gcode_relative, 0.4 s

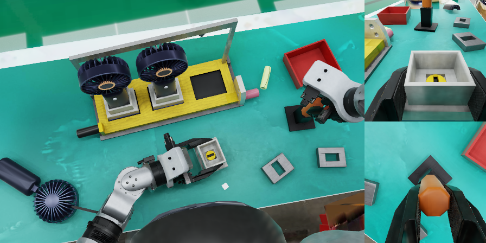R 244 -269 89, 26 22 -94, 68 -73 1, 22. L 196 -64 39, 20 -97 -17, -98 -20 0, 49. Camera 98 16 731, 24 -4 -97, -17 -99 0

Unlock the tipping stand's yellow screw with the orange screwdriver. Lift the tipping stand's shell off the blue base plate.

T1 G91 G1 X0.8 Y-1.8 Z28.3 A-0.4 B-0.6 C0.1 S0.0
T2 G91 G1 X2.3 Y-0.1 Z0.6 A0.0 B0.0 C19.6 S8.0
